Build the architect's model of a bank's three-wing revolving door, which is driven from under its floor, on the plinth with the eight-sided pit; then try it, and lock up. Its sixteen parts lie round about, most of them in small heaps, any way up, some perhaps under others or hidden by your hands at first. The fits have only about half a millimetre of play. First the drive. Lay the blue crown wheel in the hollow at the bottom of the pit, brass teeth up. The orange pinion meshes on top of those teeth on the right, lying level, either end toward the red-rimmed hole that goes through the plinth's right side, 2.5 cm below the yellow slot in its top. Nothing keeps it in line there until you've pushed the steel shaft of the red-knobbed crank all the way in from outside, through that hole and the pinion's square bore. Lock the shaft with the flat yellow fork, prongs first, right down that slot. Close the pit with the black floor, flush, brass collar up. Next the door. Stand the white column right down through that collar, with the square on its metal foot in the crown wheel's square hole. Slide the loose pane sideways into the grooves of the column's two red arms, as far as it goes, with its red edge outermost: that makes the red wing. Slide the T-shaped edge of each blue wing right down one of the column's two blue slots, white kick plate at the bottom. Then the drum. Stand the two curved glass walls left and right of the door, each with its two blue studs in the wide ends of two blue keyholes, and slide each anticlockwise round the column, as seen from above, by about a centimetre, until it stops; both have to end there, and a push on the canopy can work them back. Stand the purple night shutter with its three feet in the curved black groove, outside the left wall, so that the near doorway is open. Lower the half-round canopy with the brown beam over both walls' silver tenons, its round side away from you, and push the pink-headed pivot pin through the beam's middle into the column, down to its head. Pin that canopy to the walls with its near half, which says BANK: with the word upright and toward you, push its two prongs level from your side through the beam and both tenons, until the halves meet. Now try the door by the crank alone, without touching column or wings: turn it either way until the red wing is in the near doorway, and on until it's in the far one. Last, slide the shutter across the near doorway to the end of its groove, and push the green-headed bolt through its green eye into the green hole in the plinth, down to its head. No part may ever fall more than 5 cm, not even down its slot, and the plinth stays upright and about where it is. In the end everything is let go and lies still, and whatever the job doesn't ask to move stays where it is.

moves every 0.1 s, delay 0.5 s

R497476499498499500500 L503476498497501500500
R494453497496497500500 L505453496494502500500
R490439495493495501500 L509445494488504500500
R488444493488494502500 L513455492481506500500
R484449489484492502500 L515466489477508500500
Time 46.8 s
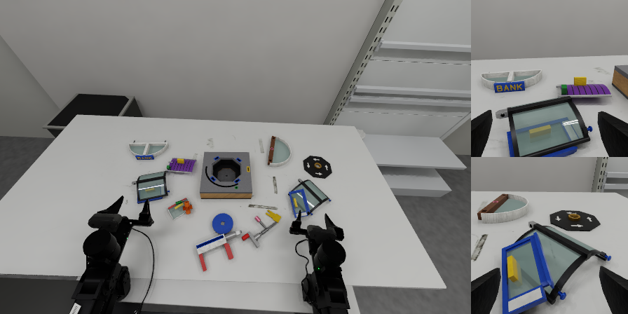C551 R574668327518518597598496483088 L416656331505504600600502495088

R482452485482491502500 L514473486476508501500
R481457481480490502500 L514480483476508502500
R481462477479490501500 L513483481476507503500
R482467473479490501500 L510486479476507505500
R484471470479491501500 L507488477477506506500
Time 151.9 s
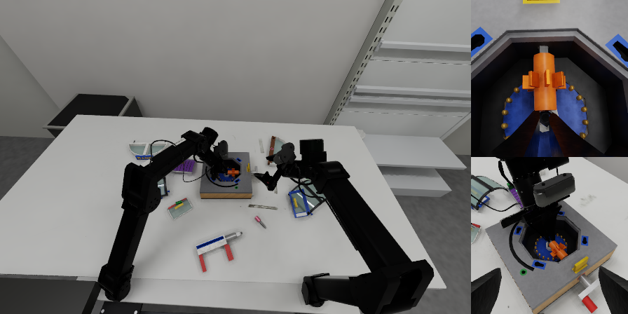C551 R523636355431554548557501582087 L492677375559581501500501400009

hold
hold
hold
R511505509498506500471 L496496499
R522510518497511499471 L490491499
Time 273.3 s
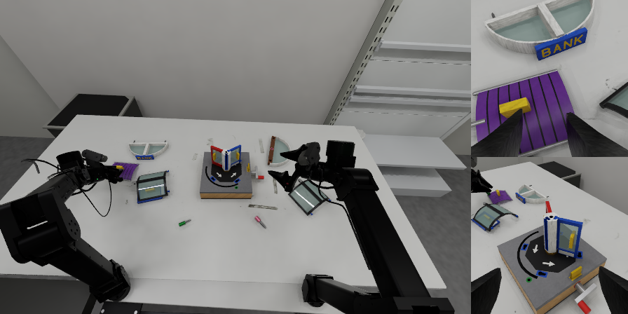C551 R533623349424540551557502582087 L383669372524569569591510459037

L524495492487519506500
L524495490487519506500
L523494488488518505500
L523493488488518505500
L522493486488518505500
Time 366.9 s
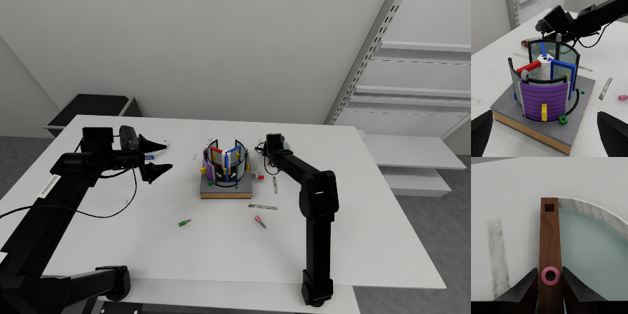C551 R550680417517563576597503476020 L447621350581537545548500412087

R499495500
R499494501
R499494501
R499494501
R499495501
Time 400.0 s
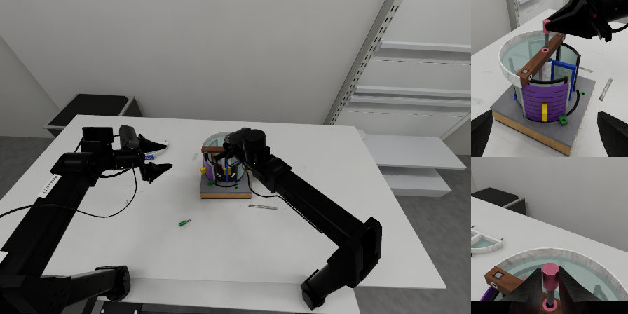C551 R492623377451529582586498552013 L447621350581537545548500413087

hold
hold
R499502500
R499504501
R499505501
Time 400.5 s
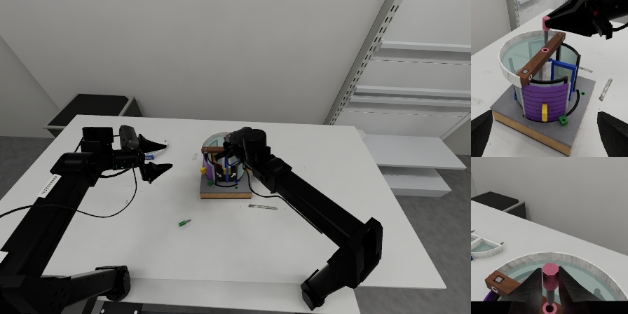C551 R492622377451527583586499552013 L447621350581537545548500413087

R499505501499499500490
R499505501
R499506501
R499507501
R499507502
R499506502
R500506501
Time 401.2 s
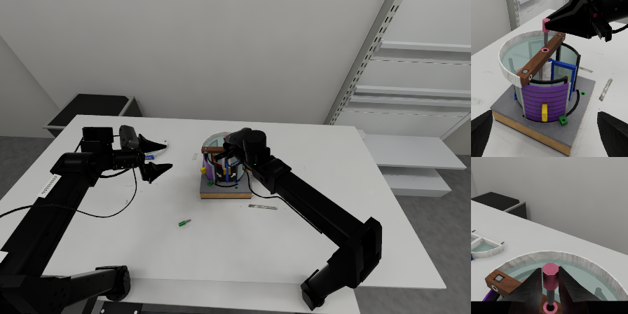C551 R492623377450527582585499552013 L447621350581537545548500413087

R500506501
R500505501
R500505501
R500506501
R500508501498500499490
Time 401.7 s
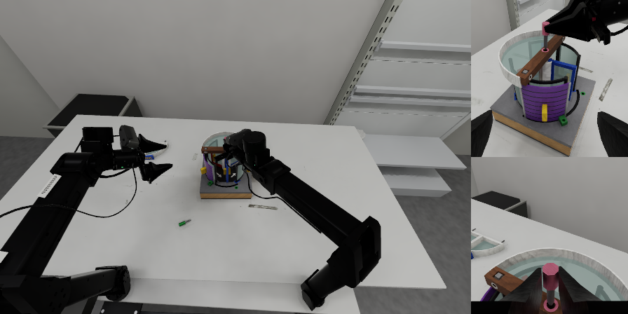C551 R492625377450528582585499552014 L447621350581537545548500413087

R500509500
R500511500
R500513500
R500514500497500498490
R500515500497500498490
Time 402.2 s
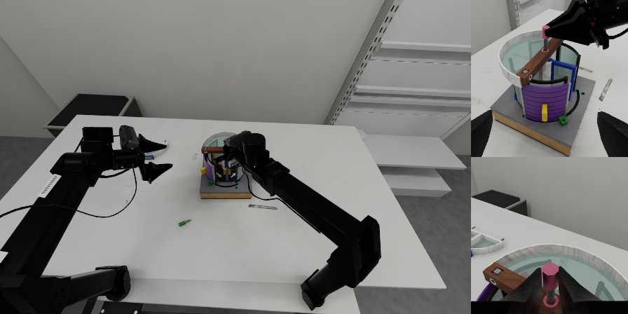C551 R492626377450528582585499552014 L447621350581537545548500413087

R500515500
R500514500
R500514500
R500515499497500498490
R500513499497500498490
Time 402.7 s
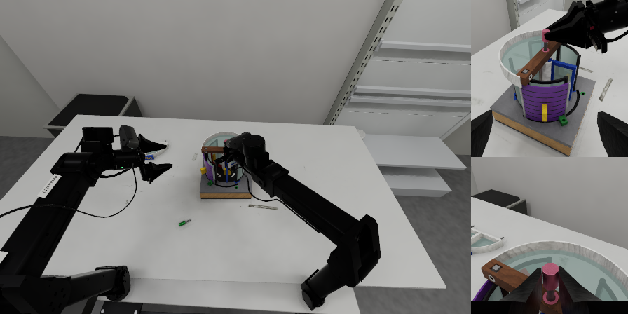C551 R492629377450528582585500552014 L447621350581537545548500413087

R500514499496500497490
R500516498496500497490
R501516498496500497490
R501516498495500497490
R501519498494499496490
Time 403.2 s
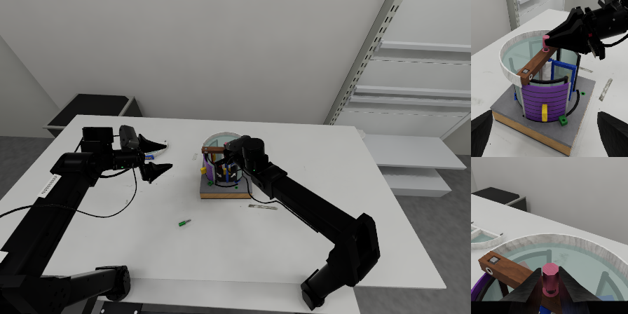C551 R492632377450528582585500552014 L447621350581537545548500413087

R501519498494499496490
R501520497494500496490
R500500500500500500490
hold
R500502500
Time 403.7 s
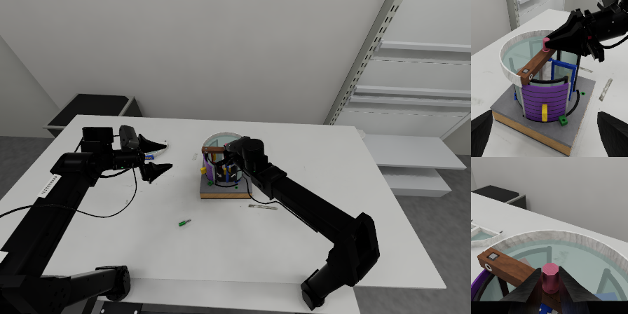C551 R492633377450530582585500552014 L447621350581537545548500413087

R500502500
R500502500499500499516 L493508510498495502460
R500502500499500499516 L486516521496490503460
R500502500499500500512 L482519526496488504465
R504498493 L481519526496487504483
R508495486 L480520527496486503494
R510493484 L480519525496487503500
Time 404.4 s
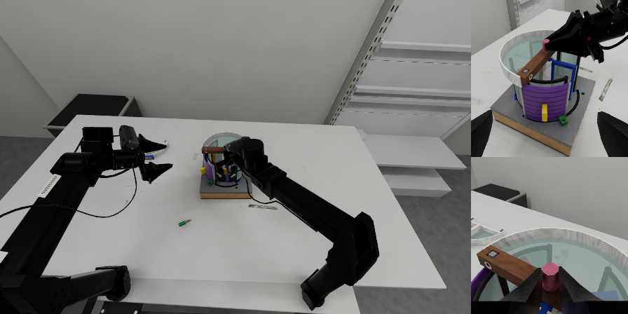C551 R492634377450530581585500552016 L447622351581537546550500413074

R518494483499498498540 L480518524497487503500
R526496481498495495540 L479517523497487503500
R530496480498494494540 L478518523497487503500
R532499482497491493525 L478518522497487503500
R533502485495488493513 L477518521498486502500
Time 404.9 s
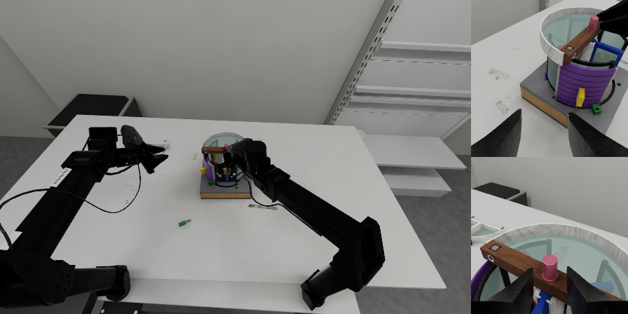C551 R495632373450530581585500552028 L439632363568546558566496425038

R535503486495487493500 L477517520498486502500
R520502489497490495500 L484510514499491502500
R518496485499490497500 L485510512499491502500
R524493481498489499500 L481513514499489501500
R531490479498488499500 L477517517499487502500
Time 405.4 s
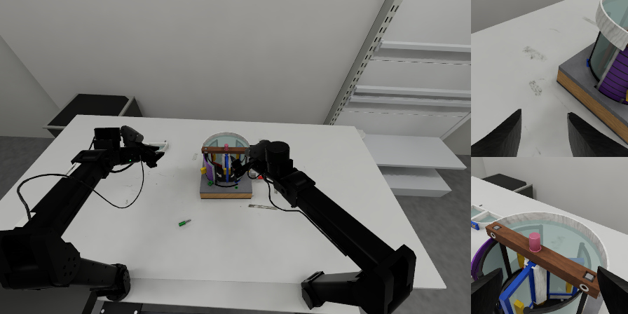C551 R510630366445537575580497560087 L430641373553552567580496440038

R519494483499490499500 L483511513499491501500
R516492480500490501500 L483510512500491501500
R519487476500489504500 L479513513500489501500
R524483473501488505500 L476517515499487502500
R515488479501490503500 L482511511499490502500
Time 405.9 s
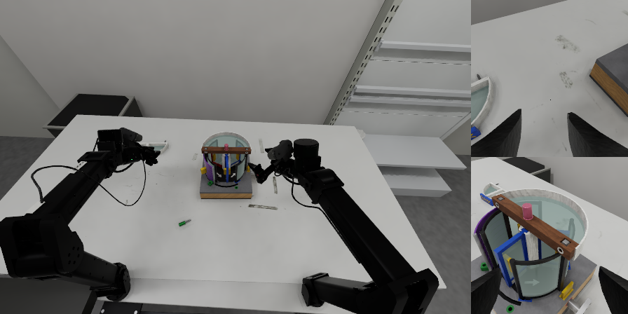C551 R523628359436543563570499572087 L422648380539556573589497455038

R504495488500494501500 L480512512500489501500
R499498495 L474516514500486502500
R499499498 L474517513499486502500
R499499498 L474517513500486502500
R499498498 L473518513501486501500
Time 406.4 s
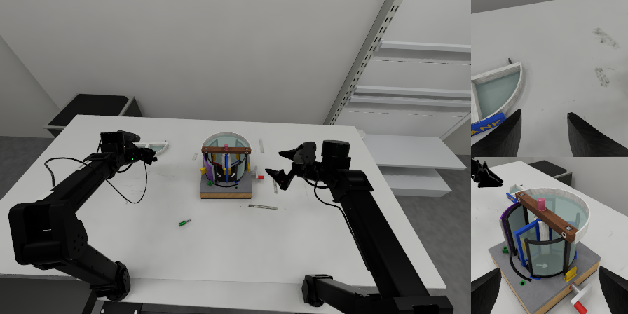C551 R533623350425539554559502581087 L414655385526559577595498469038

R499498498 L473518512501486501500
L480515512501489501500
L487511513501493501500
L490509512501495501500
L492507510501496501500
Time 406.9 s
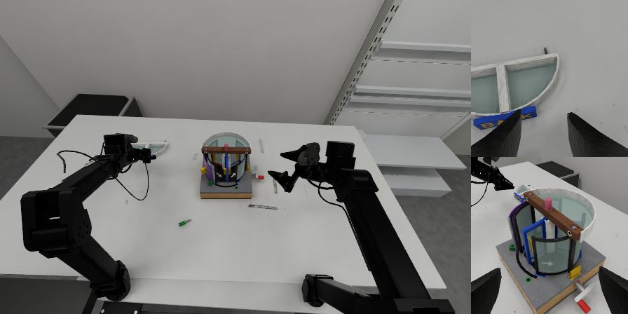C551 R533623349424540552558502582087 L403664391509560579599500488038

L493506508501496501500
L494505507500497500500
L495505507
L495506506500498500500
L494507505500497501500
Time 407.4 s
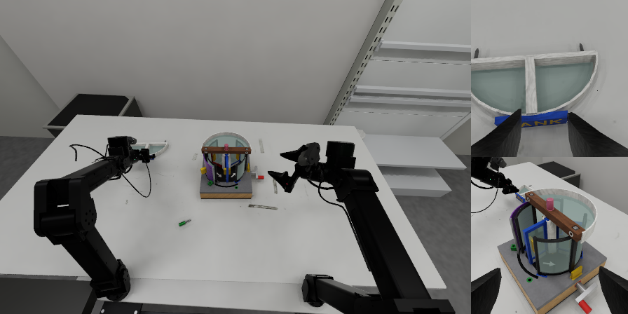C551 R532623349424540552557502582087 L398670396500560580600501500038

L494505505501497501500
L496502503
L498500502
L498501501
L498501501
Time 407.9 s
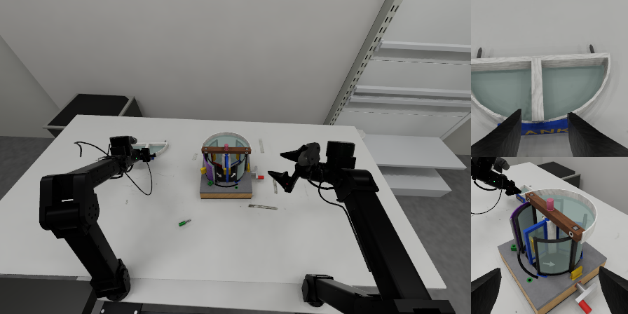C551 R532623349424539552557502582087 L396673399497561580600501502038

L498501501
hold
hold
hold
hold
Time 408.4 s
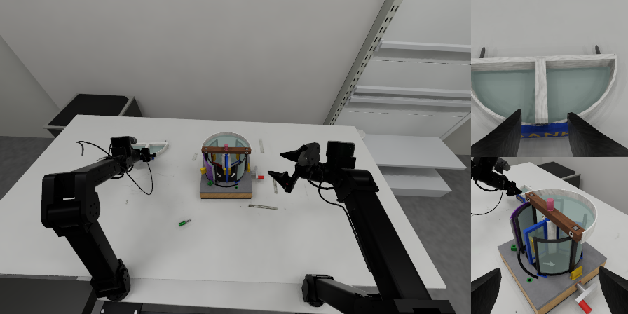C551 R532623349424539552557502582087 L395673400496560580600502504038

L498507511
L497515521500500499500
L498517521
L499513517
L500507513
L501505510
L502504507
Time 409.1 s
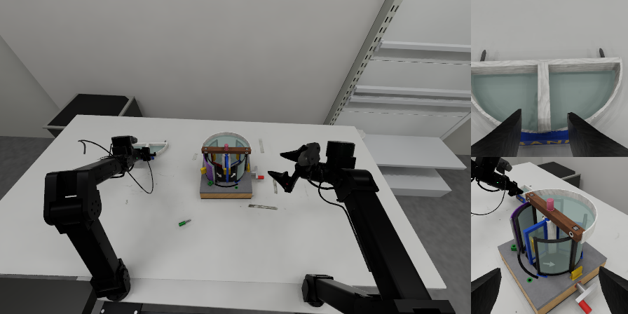C551 R532623349424539552557502582087 L394676404496560580600502504038

L502503505
L502504504
L502504503
L502503501499500500462
L502503500499500500462
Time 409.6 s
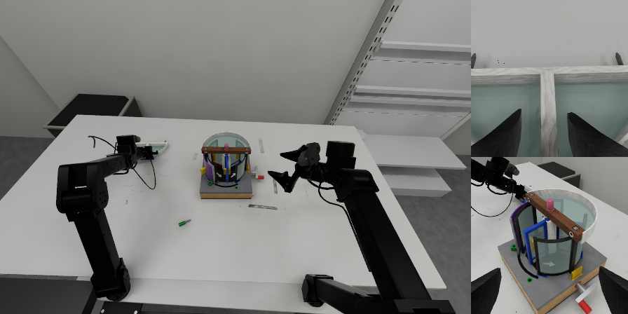C551 R532623349424539552557502582087 L393680410496560580600501505038

L502503500499501499477
L501502499499500500489
L502502499499501500489
L501502499499501500489
L501496499
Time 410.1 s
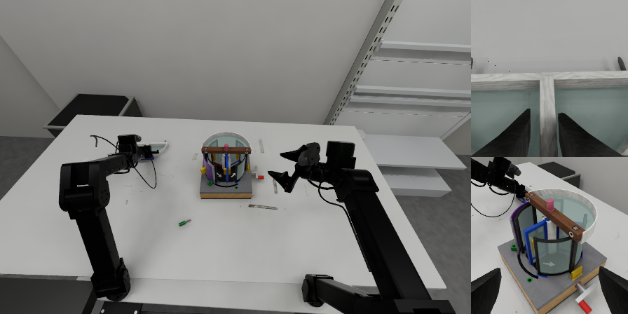C551 R532623349424539552557502582087 L394681411496559580600501505012

L501488499
L501474499
L500460501
L500466503
L499482502
L499496500
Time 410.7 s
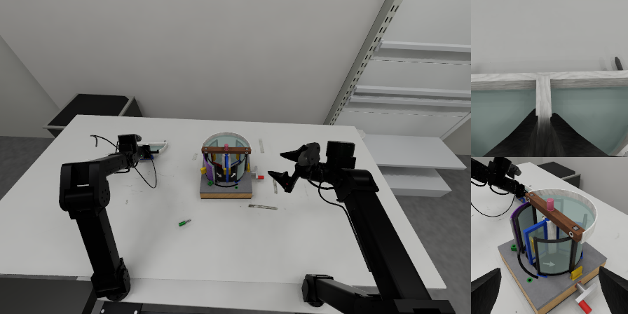C551 R532623349424539552557502582087 L394680410496562579600501505012

L499496501
L499495503
L499494503
L499494503
L500495502
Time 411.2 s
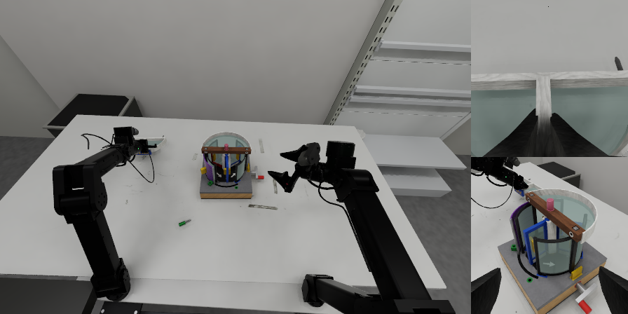C551 R532623349424539552557502582087 L394672410496562579600501505012

L500496501
L500498501
hold
hold
L512479497499499499490
L523460493498499498490
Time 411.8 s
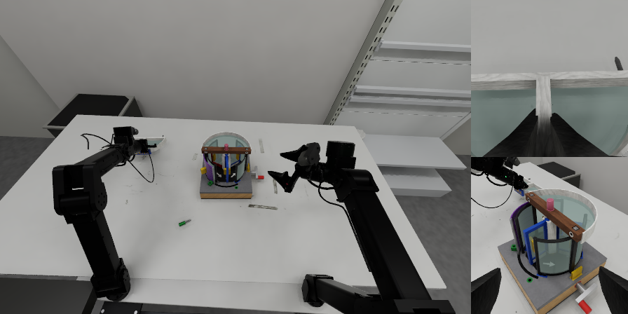C551 R532623349424539552557502582087 L394671411496560580600501505012

L533450489497499498490
L536457485495499497490
L537469479492498497490
L540472477492498497490
L542473476493497498490
L542474474493497498490
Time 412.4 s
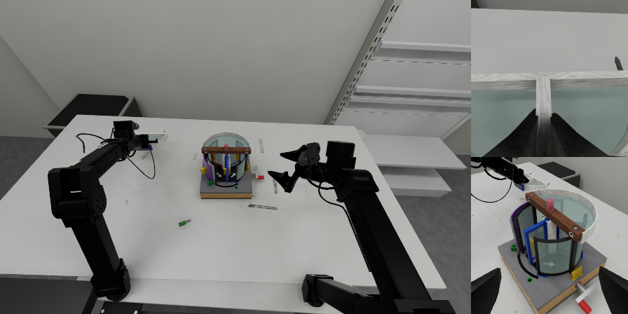C551 R532623349424539552557502582087 L402656410498560580600500503012

L536481475494497499490
L530487477494497500490
L527490480495496500490
L516495486496497500490
L516494485497497501490
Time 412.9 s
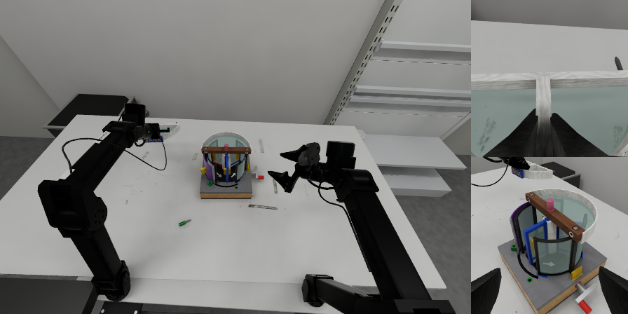C551 R532623349424539552557502582087 L422639401500566575600496503012

L520492482497497501490
L527489479497498501490
L518493485497498501490
L514496484497497502490
L519495481497496502490
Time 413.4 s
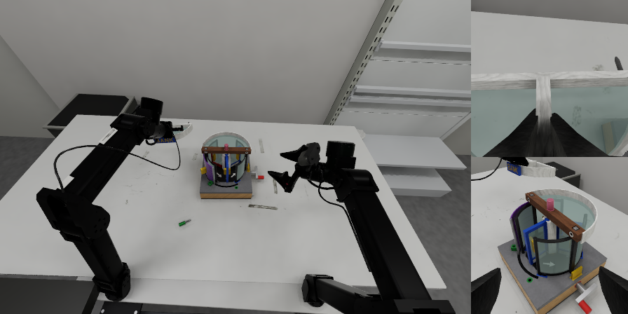C551 R532623349424539552557502582087 L434633393499570572600495505012

L527493477497497502490
L516496484498498501490
L512499484498497502490
L517497481498497503490
L526493476499498503490
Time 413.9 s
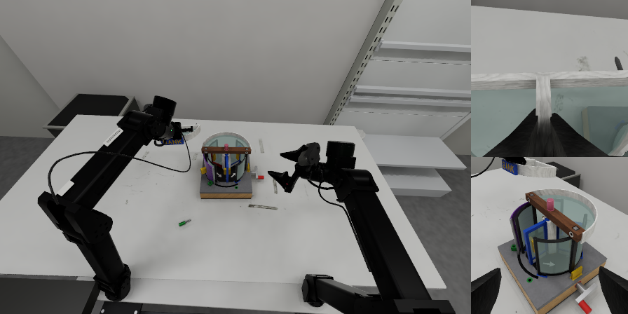C551 R532623349424539552557502582087 L449627383500571570600496505012

L516497483499498503490
L511499483499496504490
L515497479500496504490
L522494474500498503490
L513497483500498503490
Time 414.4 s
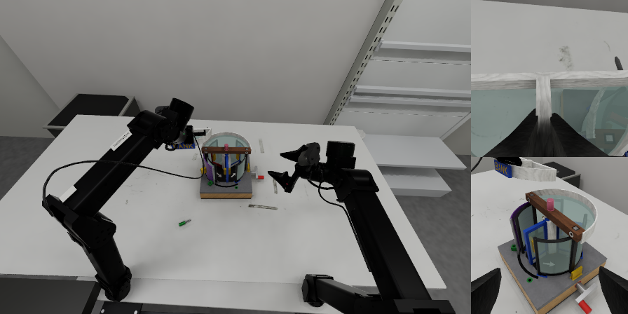C551 R532623349424539552557502582087 L460624375500572569600496504012

L509498483501497504490
L514497478502497505490
L521495472503499504490
L511497482502498503490
L508499483503497504490
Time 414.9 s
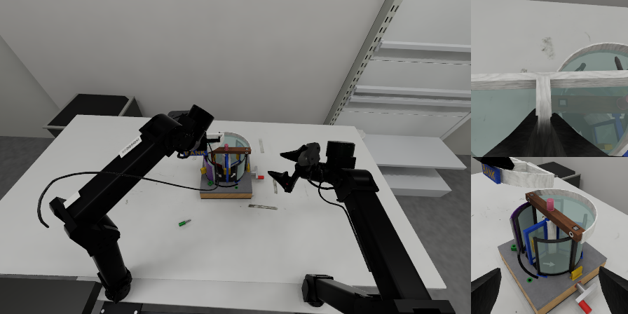C551 R532623349424539552557502582087 L470621366500572570600497504012

L512498478504498504490
L520499472505500504490
L510499482504498503490
L508507488505497503490
L513516488506498503490
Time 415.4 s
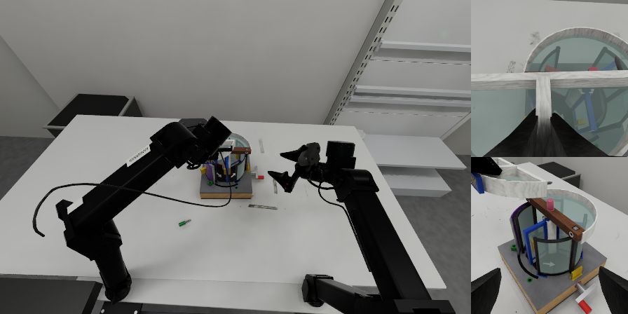C551 R532623349424539552557502582087 L479619355498569573600499503012

L520519485506500502490
L515522493506500501490
L507526502506498501490
L505526505506498501490
L504518504505499501490
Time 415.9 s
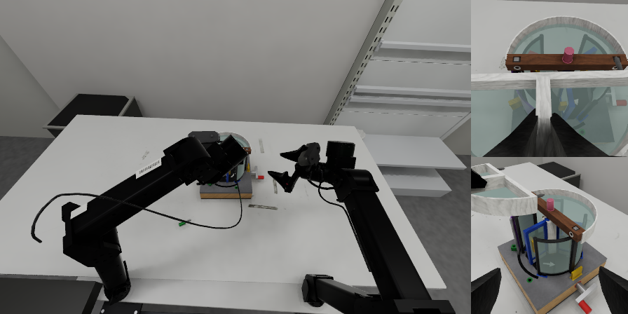C551 R532623349424539552557502582087 L489624345500565576600501500012

L501509509505499501490
L497505513504498502490
L495505514504498502490
L496506512503498503490
L497504509502499503490
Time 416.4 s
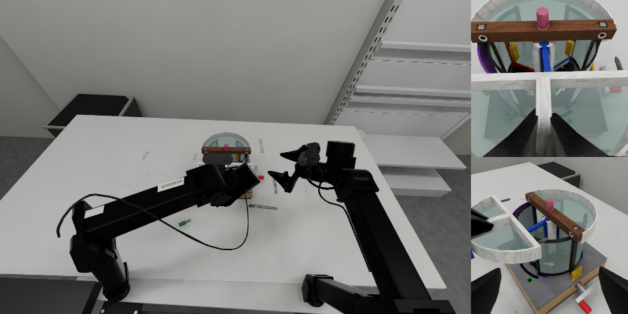C551 R532623349424539552557502582087 L495636344501562578600500499012

L496502508502499503490
L496501508501499503490
L496501508
L497501508
L497501506
